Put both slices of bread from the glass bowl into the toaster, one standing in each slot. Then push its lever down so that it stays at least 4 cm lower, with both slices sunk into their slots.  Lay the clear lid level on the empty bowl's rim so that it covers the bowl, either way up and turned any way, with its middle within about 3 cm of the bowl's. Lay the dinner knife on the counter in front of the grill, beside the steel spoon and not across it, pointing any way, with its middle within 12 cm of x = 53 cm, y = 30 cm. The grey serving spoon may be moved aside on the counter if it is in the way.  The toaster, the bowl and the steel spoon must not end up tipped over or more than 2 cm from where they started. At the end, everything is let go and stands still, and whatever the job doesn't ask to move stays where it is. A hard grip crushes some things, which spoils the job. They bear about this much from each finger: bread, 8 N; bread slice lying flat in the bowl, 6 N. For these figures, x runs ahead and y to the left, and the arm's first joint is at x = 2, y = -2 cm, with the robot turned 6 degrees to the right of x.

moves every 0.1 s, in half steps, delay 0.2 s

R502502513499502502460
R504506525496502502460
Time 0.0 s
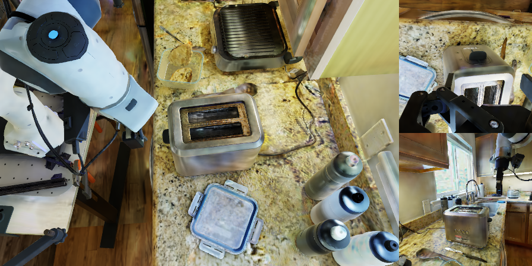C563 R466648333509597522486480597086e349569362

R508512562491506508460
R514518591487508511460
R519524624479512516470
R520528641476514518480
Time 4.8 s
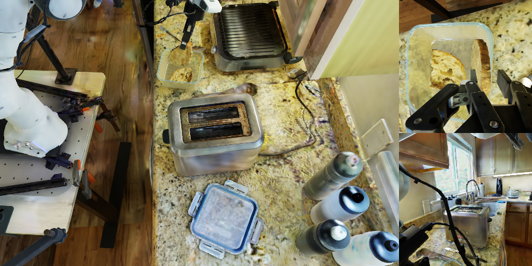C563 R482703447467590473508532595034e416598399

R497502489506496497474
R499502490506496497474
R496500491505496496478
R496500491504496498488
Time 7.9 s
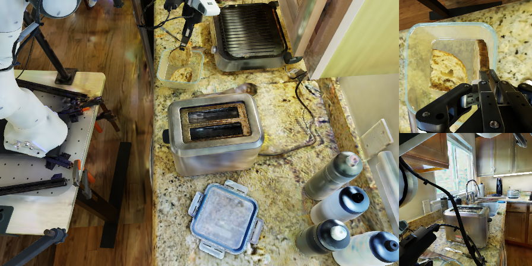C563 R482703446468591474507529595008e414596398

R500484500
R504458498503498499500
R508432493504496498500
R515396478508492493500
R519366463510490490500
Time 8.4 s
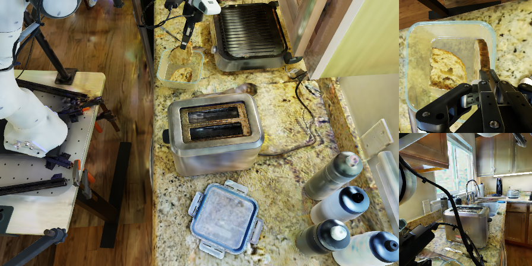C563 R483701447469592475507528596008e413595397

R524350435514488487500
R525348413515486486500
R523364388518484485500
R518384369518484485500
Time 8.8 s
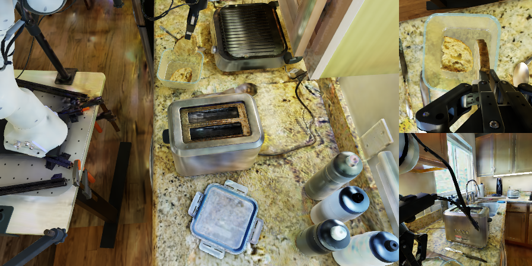C563 R491680440478596481503520598008e407587391

R515400358518484485500
R515412354517484482500
R517420355518484480500
R515424358518482480500
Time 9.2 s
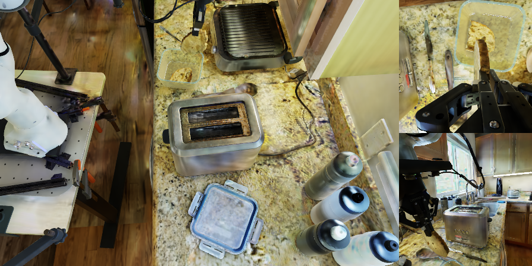C563 R497665423484598487498513599008e400580383

R514432360518484480500
R514440360515484481500
R515452354512486484500
R518462349510488487500
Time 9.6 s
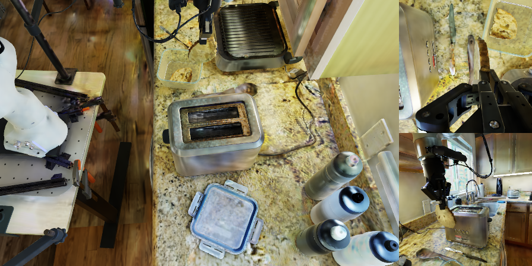C563 R504652398494600496491503600008e391575375

R520478341506492490500
R523490336504494493500
R521502348503496495500
R522508365
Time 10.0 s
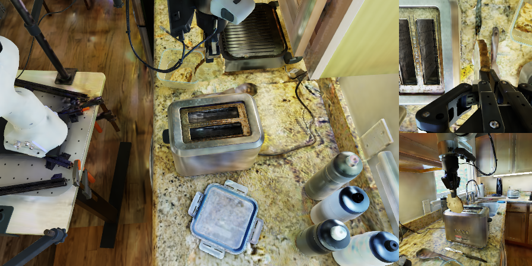C563 R507648376498600499488500599008e389573371

R522508402
R523508432
R517506466
R515502486
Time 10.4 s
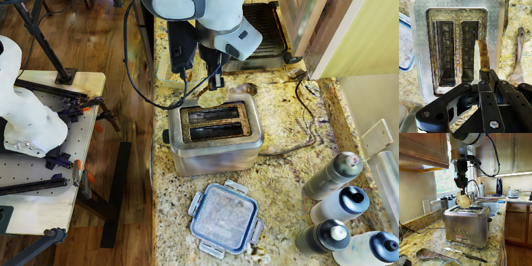C563 R509649358498600500487499599008e390574368

R510500494
R509498496
R506498497
R506500497
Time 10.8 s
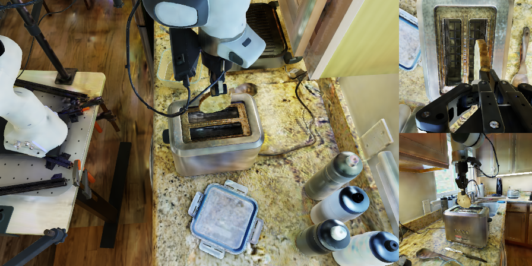C563 R510649356498600500487499599008e391574367

R505500496
R504502498
hold
hold
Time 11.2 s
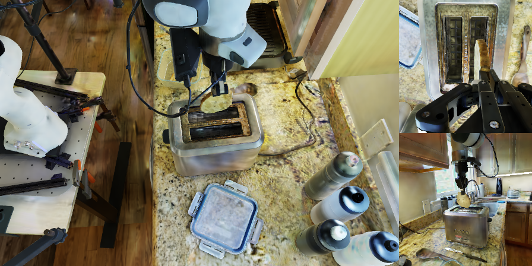C563 R510649356499600500486500599008e391574367

hold
hold
hold
hold
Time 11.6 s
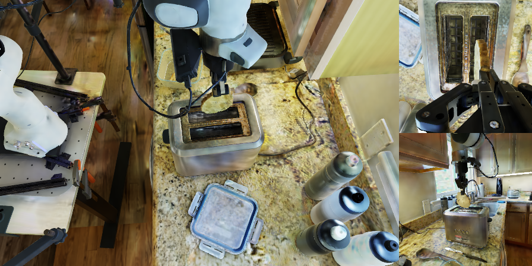C563 R511649356499600500486499599008e392574367

hold
R498504499502500501500
R498508499504502500500
R500522500509502501500
R500534500512502503500
R500554500512502503500
R500568500511502502500
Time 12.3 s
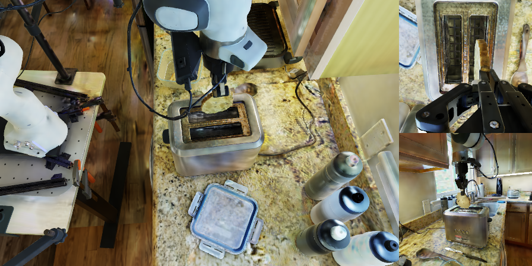C563 R511651356499600504487496599008e392575367

R500578500506500501500
R497582501
R495576501
R495570501
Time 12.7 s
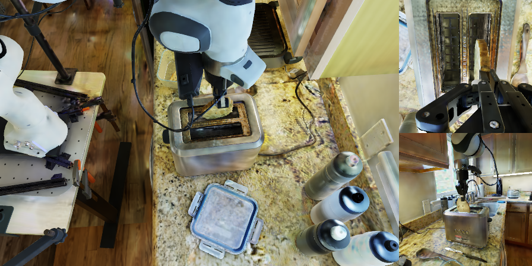C563 R512664356498600508488492599008e395576366

R495554501
R495542501
R494526503
R494516503
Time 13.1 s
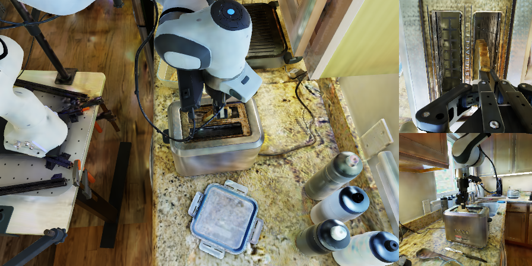C563 R512672356498600508488492599008e397577366

R494508503
R496502502
R496500502503500499508
R496500502503500499508
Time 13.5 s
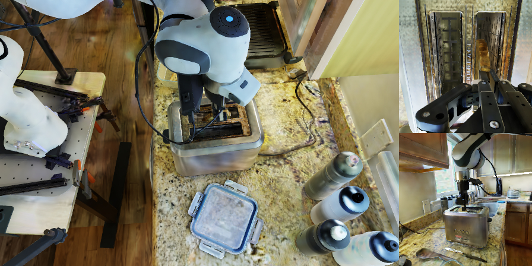C563 R511674356498600508488492599009e397577366

R496500502503500499506
R496500500
R494500499
R496500500
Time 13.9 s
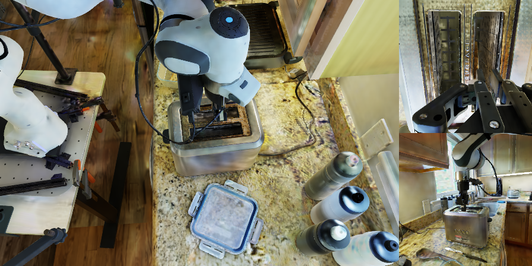C563 R512674356498600509487491599016e397577366

R496498500
R496496502
R496496502
R496496502
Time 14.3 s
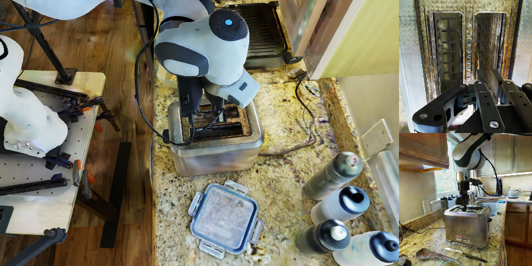C563 R511674356498600509488491599016e397577366

R496498502
hold
hold
hold
hold
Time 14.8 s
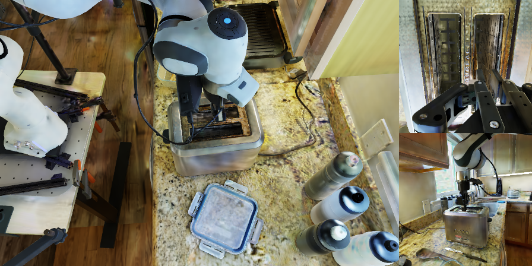C563 R511674356498600509487491599016e396577366

hold
R502492501
R502482501
R490468510498500499500
R477456519
R448458542495504497518
R418462561493506496518
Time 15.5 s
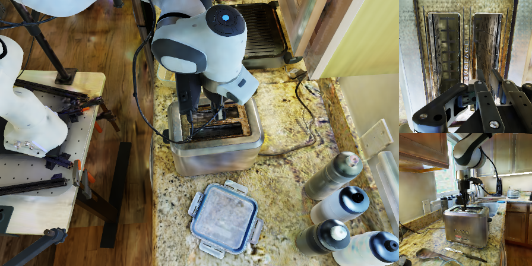C563 R510670358500600509487491599018e392575367

R389476581491508495515
R371488592489508491505
R364502592486508488500
R363510590485510487500
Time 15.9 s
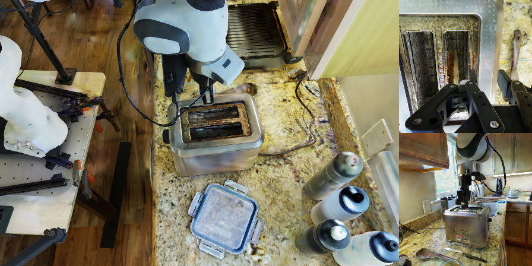C563 R498667371503600508489492599035e379571369

R373528577486510488500
R387542564486508488500
R412570541487506490500
R433592524489506491500
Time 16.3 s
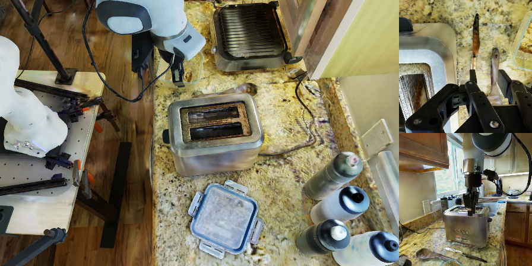C563 R482670384508600505491496600035e364568370

R458618506491504495500
R473636494493504496500
R488636489494502499500
R500634488
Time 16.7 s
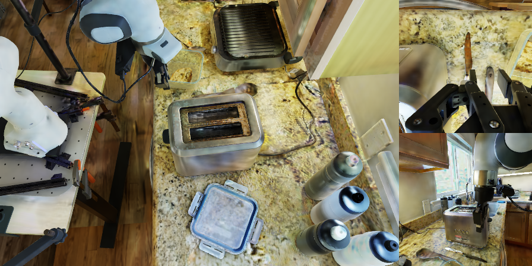C563 R472688387512599502493499600035e361568371

R509606492
R514580492
R517546494
R517522494
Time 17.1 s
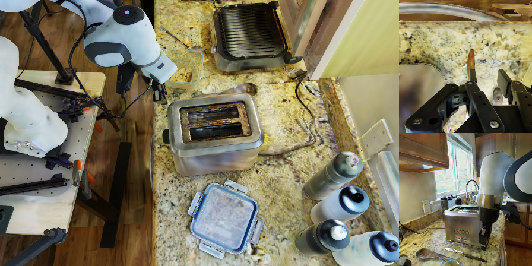C563 R470703386512599502493499600035e368569372

R516508496
R516502496
R516502496
R516502496
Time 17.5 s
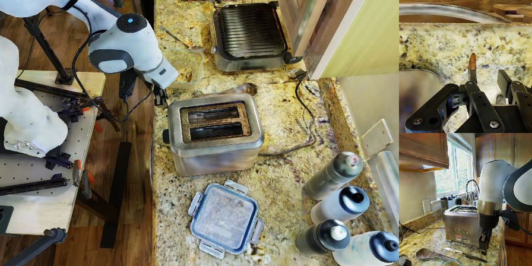C563 R470705386512599502493499600035e372569372

R515502497
R513502501
R508504502
R503504502
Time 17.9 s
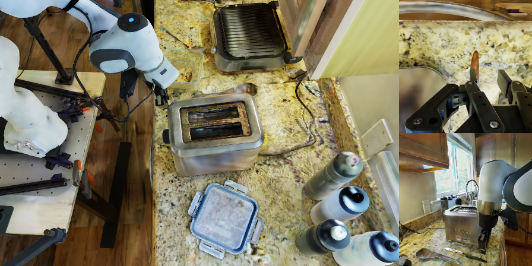C563 R472705385512599500493501600035e373569372

hold
hold
R497498501
R496496500
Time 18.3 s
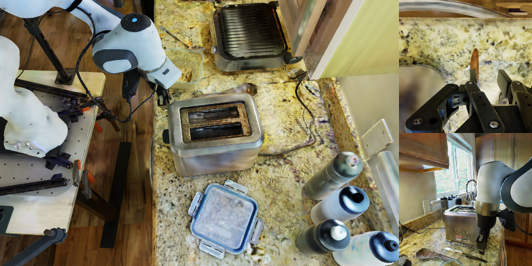C563 R473706385512599500493501600035e374569372

R496496500
R496496500
R496496500
R496496500
R496496500
R496496500
R496496500
R497496501
R498498499
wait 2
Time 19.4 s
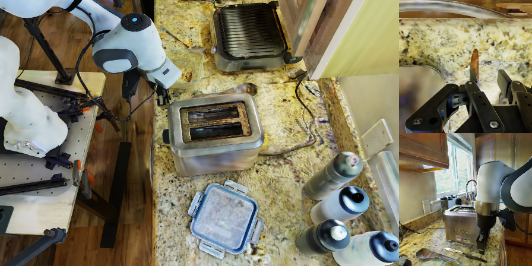C563 R472706385512599500493501600035e374569372

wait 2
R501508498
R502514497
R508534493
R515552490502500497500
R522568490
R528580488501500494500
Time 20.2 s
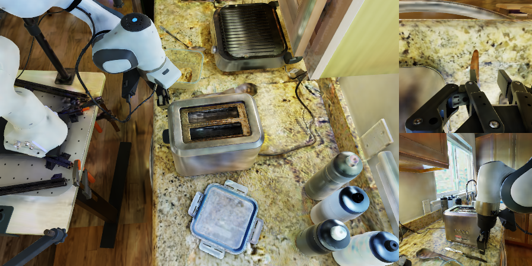C563 R472708385512599500494501600034e377570372

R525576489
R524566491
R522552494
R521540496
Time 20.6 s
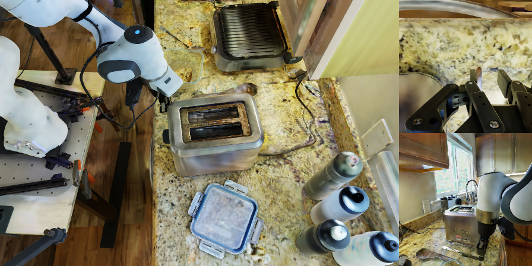C563 R473717384513599500493501600034e383572372

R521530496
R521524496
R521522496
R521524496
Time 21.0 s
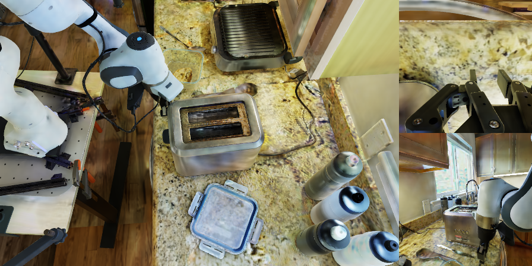C563 R473719384513599500494501600034e386573372

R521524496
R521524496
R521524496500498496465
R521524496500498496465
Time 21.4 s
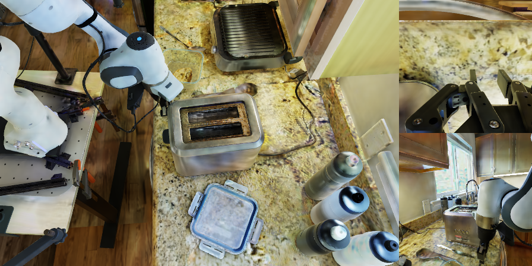C563 R474719384513599500494501600033e386573372

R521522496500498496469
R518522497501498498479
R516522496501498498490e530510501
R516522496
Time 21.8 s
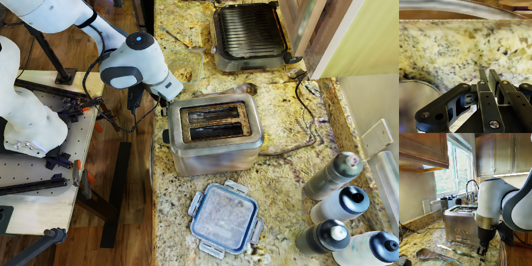C563 R474719384514599500494501600000e387573372

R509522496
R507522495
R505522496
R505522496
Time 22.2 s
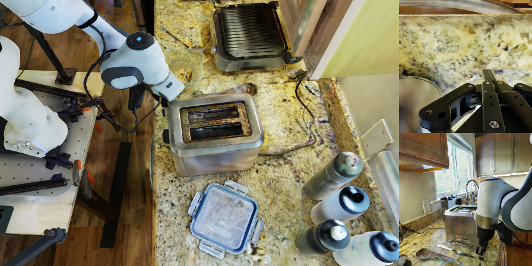C563 R476718384515599500494501600000e385572372

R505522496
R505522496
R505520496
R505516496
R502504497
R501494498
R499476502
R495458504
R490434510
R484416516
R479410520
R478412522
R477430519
